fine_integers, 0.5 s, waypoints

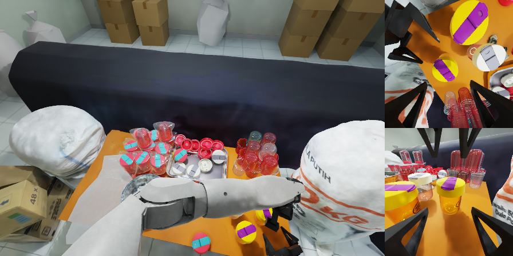R 313 -297 78, 95 31 -11, 31 -95 1, 89. L 386 -264 180, 1 2 -100, 48 88 2, 89. Base. Camera 158 60 965, 66 1 -75, 0 -100 0
31342,-29698,7830,-21723,-3519,-19464,8922,38611,-26395,17980,7719,30355,356,8868,0,0,0

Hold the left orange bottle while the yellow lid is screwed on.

28344,-30306,10830,-21573,-3437,-19622,8998,38203,-23796,20380,5232,30837,284,9000,-1,1,-1
